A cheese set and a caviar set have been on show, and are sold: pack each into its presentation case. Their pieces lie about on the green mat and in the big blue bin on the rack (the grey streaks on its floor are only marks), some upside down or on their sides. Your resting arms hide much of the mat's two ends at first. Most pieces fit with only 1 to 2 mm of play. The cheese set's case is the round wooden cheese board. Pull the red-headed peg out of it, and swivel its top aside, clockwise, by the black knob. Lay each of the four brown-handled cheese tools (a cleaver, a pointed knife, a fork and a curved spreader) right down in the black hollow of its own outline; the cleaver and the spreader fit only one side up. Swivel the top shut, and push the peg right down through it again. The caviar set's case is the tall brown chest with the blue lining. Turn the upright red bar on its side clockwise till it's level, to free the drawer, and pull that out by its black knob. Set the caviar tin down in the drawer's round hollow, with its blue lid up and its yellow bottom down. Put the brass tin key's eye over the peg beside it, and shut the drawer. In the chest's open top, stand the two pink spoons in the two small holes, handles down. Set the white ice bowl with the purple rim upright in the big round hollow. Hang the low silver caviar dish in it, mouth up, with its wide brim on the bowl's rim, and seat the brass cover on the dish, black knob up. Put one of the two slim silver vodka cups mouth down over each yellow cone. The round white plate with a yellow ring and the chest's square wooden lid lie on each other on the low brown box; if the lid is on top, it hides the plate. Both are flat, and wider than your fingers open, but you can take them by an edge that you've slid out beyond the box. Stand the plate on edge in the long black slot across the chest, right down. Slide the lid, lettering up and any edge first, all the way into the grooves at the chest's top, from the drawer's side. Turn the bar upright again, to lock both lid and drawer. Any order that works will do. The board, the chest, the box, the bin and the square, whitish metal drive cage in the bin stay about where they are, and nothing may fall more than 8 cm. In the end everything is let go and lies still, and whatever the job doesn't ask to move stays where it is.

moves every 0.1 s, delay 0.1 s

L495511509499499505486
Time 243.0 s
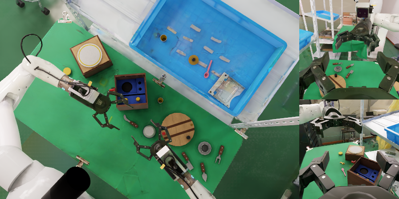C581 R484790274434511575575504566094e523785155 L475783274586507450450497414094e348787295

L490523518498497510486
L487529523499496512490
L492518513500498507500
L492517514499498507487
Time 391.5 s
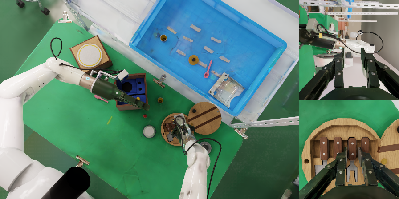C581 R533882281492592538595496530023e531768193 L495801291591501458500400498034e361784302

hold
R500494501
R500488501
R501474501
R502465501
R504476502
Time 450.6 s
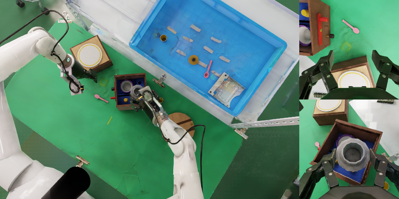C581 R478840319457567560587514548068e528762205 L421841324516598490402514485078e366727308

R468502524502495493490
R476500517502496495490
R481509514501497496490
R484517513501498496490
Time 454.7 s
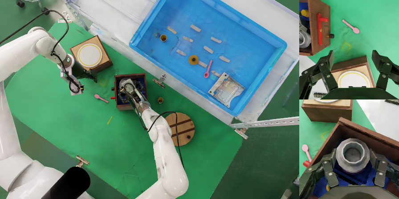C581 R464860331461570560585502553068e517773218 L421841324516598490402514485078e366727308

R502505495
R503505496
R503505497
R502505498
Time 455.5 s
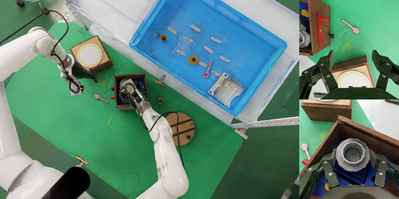C581 R464860330461570560585502553068e517773218 L421841324516598490402514485078e366727308

R498505497
R499504498
R500505498
R501505498
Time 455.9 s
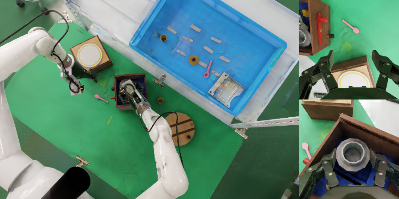C581 R464861330461570559584502554068e516774218 L421841324516598490402514485078e366727308

R502505498
R502504498
R502504498
R502504498
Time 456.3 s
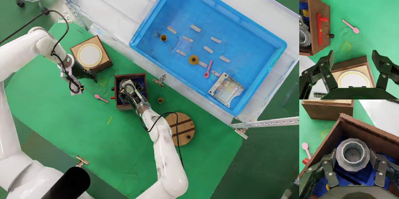C581 R464862330461570560584502554068e516774218 L421841324516598490402514485078e366727308

R502504498
R502503498
R500500500
hold
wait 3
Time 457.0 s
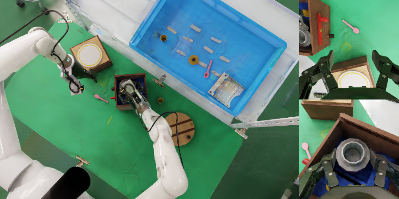C581 R464862330461570559584502554068e516774218 L421841324516598490402514485078e366727308

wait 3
R500500500501500500514
R500500500501500500510
R500499500500500501507
hold
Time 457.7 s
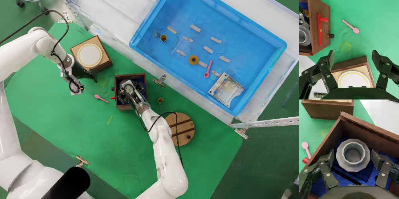C581 R464862330461570559584502554077e516774218 L421841324516598490402514485078e366727308

hold
hold
R500490501
R500480501
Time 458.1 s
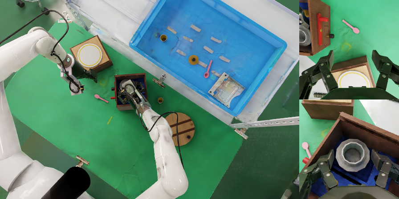C581 R463861330460570559584503554077e517773218 L421841324516598490402514485078e366727308

R502461501
R504448500
R506464502
R505487502
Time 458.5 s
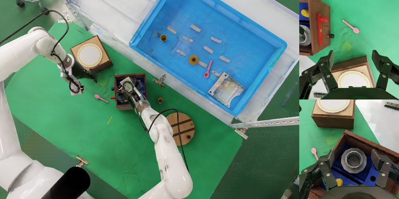C581 R463847330460570559584503554077e519765218 L421841324516598490402514485078e366727308

R501501498
hold
hold
hold
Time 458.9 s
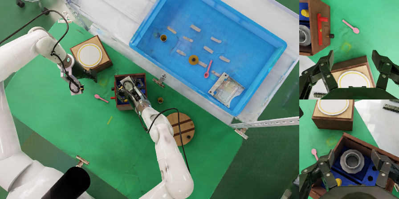C581 R463845330460570559584502554077e520763218 L421841324516598490402514485078e366727308

hold
R511480496500501501489
R520460492500501502489
R526448493501502502482
R526450492500503502488
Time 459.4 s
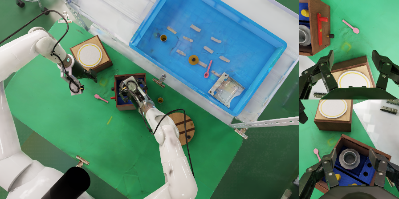C581 R468836328459570559585504553066e523758215 L421841324516598490402514485078e366727308

R525450492500503502482
R525449492501503502488
R526449492502504501482
R526450492502504500487
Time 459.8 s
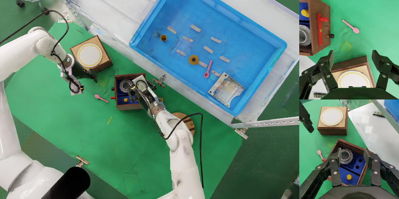C581 R478816324460568561587506550046e527747209 L421841324516598490402514485078e366727308

R528450493503505500491
R530451494504507500500
R538459499504509499500
R544466504504511498500
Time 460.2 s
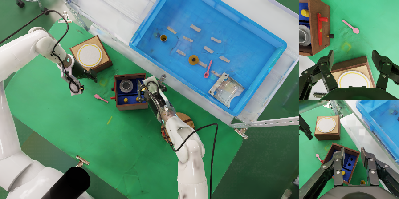C581 R489797322465566567590504543035e530738202 L421841324516598490402514485078e366727308

R543479509504511498500
R538489511504510498500
R535495511503510498500
R535496512503509498500
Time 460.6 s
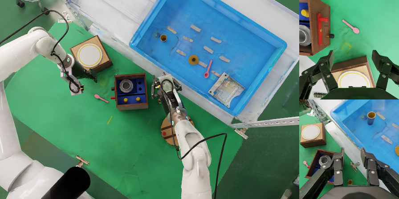C581 R506789325477563575596501528035e531735198 L421841324516598490402514485078e366727308

R535497513503509498500e501506500
R536500514503510498500
R534503513503509497500
R533502513504509497500
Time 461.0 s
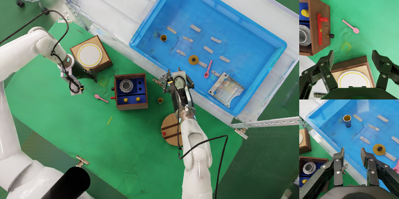C581 R521788331490560580599497515035e531736197 L421841324516598490402514485078e366727308

R533502513504509497500
R534507513503509497500
R532512513503509498500
R527513512503508498500
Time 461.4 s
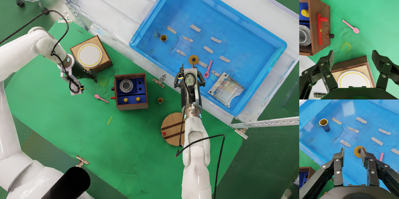C581 R535789336503556583600493501035e531738198 L421841324516598490402514485078e366727308

R515509507501505498500
R504513504
R499516503499501500500
R500520501
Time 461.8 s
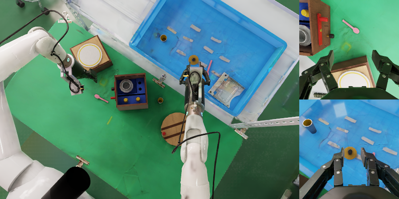C581 R542793338510554583599491494035e531741199 L421841324516598490402514485078e366727308

R498515502
R499513501499500501500
R499510501
R498509501499501500500
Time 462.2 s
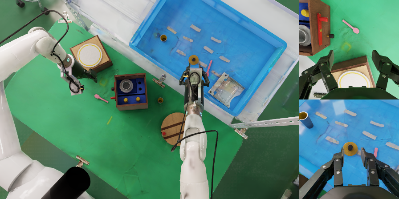C581 R542799338511555583599492493035e531743200 L421841324516598490402514485078e366727308

R498509501
R498509501
R499508501499500501500
R499505501
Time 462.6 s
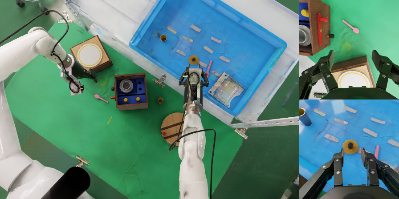C581 R543802339511556582599492492035e531744201 L421841324516598490402514485078e366727308

R497502501e500506502
R497501501e500506501
R498504500
R498503500
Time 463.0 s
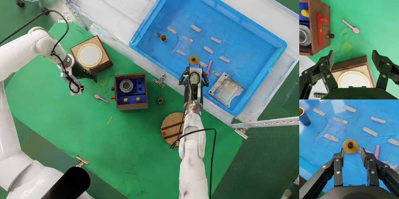C581 R543802339511557582599493491035e531745201 L421841324516598490402514485078e366727308

R498501500
hold
hold
hold
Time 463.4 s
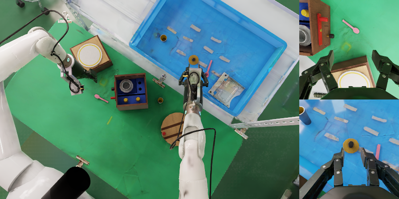C581 R542803339511557582599493492035e530746202 L421841324516598490402514485078e366727308

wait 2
R501508510
R501515520
R498517523
R497514521
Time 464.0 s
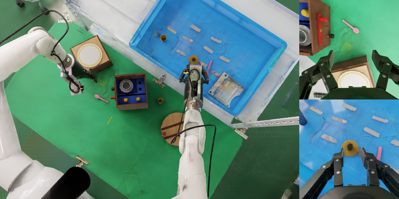C581 R543806343512557581599492491035e529748206 L421841324516598490402514485078e366727308

R498508513
R498503505501500500470
R499499502501500500470
R501499500500500500481
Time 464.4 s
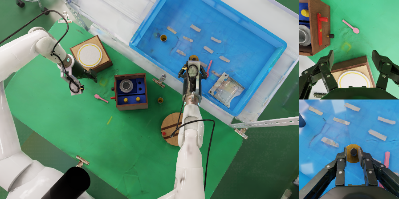C581 R542809348511556582599492492019e527750210 L421841324516598490402514485078e366727308

R502500499500500500492
R502500499500500500492
R502500499500500500492
R499484497
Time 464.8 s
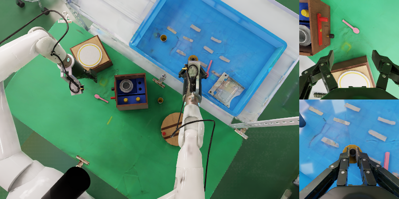C581 R542809348511556582599492492013e527749210 L421841324516598490402514485078e366727308

R498469495
R498472498
R500487500
hold
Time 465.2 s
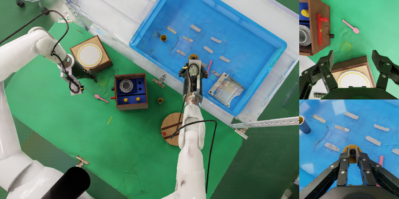C581 R542802346511556582599493492013e527745209 L421841324516598490402514485078e366727308

hold
hold
R489485485498496502490
R477472471495492504490
R474461465496491504490
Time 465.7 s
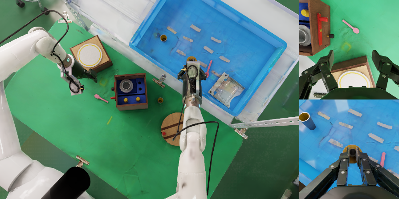C581 R538799342506559580600494497013e528743207 L421841324516598490402514485078e366727308

R474462465497491504490
R474474470497491503490
R473484476497491503490
R472490478497491502490
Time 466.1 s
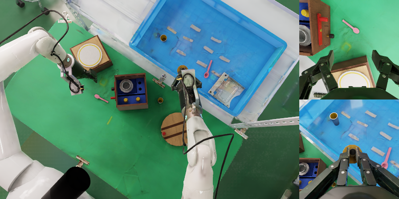C581 R527788329493564577599499511013e530735200 L421841324516598490402514485078e366727308

R472500486498492502490
R470512493498492502490
R468520494497492502490
R468524498497492501490
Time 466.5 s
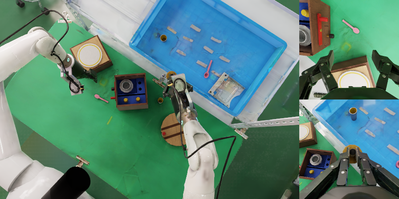C581 R515789324483566573598502522013e530735199 L421841324516598490402514485078e366727308

R470526502498493501490
R471528504498493501490
R481518502499496501490
R481517502499496501490
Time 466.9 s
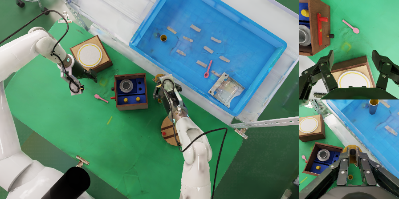C581 R505799324475568569595503531013e530739202 L421841324516598490402514485078e366727308

R478521504499495500490
R472528504499494500490
R481518502499496500490
R482519502499496500490
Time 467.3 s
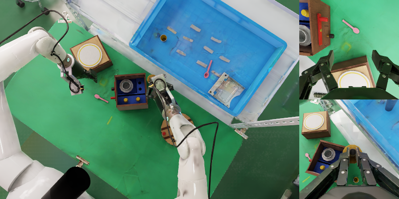C581 R496807325471569567593504537013e529744205 L421841324516598490402514485078e366727308

R478522504500495500490
R472529502499494500490
R481518501499497500490
R481517502500497500490
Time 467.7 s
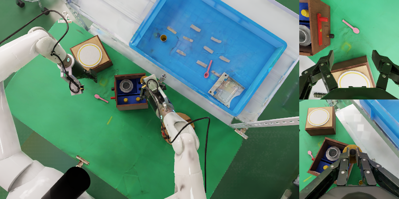C581 R488815325467569564591504542013e528748208 L421841324516598490402514485078e366727308

R477521504500495500490e495518510
R472529503499494499490
R481519502499497500490
R480518502500497500490
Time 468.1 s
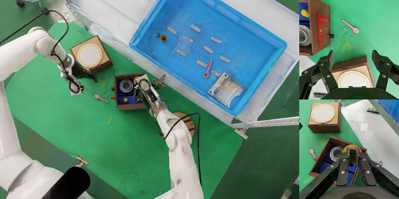C581 R481823327464570562588504547014e526754211 L421841324516598490402514485078e366727308

R477522504501496499490
R471528502500495499490
R481517501500497500490
R482518502500497500490
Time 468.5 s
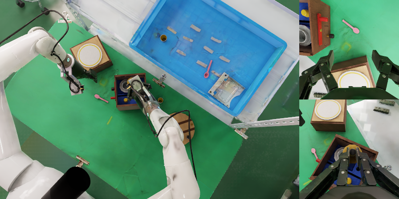C581 R473832327462570560586503551014e524759214 L421841324516598490402514485078e366727308

R483523503501498499490
R481526501500497499490
R485518501
R492514502
